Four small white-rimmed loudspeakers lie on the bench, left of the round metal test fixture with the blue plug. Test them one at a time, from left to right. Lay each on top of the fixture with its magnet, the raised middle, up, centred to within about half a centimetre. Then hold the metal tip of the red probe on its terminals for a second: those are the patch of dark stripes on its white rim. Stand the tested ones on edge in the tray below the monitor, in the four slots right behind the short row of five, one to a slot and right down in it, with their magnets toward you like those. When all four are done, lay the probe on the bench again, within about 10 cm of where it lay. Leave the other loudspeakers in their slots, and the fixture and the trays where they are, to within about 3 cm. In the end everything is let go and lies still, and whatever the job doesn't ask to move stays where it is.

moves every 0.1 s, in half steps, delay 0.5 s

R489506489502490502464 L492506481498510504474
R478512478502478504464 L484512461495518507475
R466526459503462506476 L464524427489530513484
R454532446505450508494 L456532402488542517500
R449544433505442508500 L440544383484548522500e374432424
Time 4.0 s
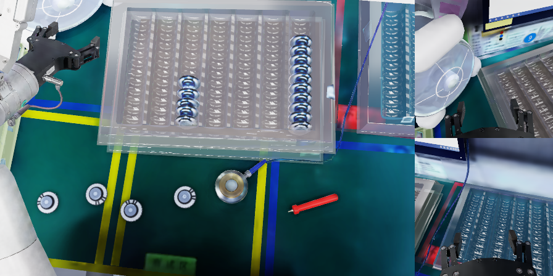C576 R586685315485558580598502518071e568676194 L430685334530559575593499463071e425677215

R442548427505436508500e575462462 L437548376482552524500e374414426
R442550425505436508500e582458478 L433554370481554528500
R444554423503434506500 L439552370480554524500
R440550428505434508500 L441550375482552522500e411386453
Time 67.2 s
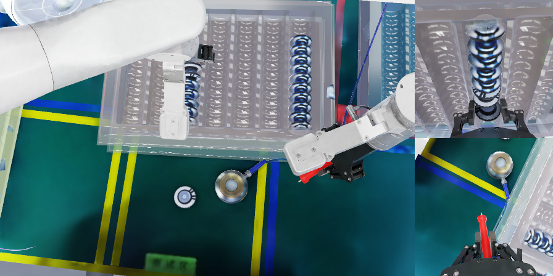C576 R530699281461591483460500592013e611611241 L474707333501597523400499505039e412612281

hold
hold
hold
hold
L500482500
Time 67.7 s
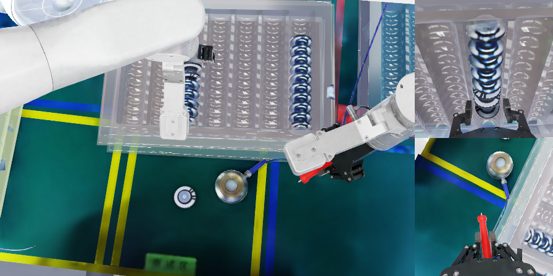C576 R530699281461591483460500592013e611611241 L474707333501597523400500504050e412612281

L500464500
L497448490493484491500
L497444474486468483500
L492454461484456478495
L493464446479450474495
L486478439477448472500e440486462
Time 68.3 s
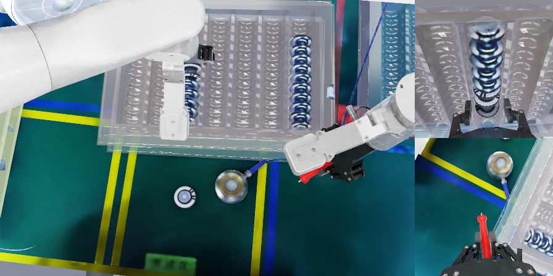C576 R530699281461591483460500592013e611611241 L474704332501598522400500504050e410611280

L488486439479448472500e439488456
L484492437479448474500
L487496431477448472500
L487502429477448472500
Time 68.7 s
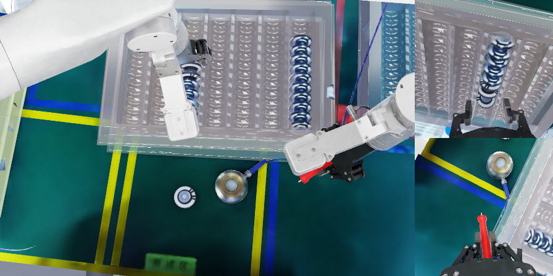C576 R530699281461591483460500592013e611611241 L474695323512599510405515472047e402608276

L487508427477448474500
L484514421475448474500
L486520419477448472500
L484528417477446472500
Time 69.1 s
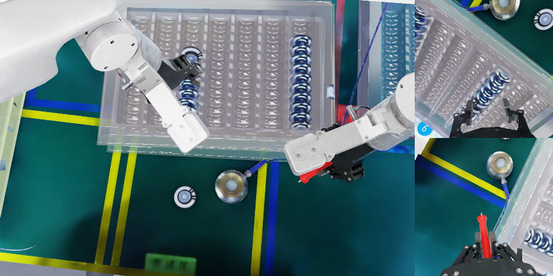C576 R530699281461591483460500592013e611611241 L472693311529596503424525439046e391608267

L483536411473448473500
L483544413473450475500
L484548419475452476500
L487548435480460480500
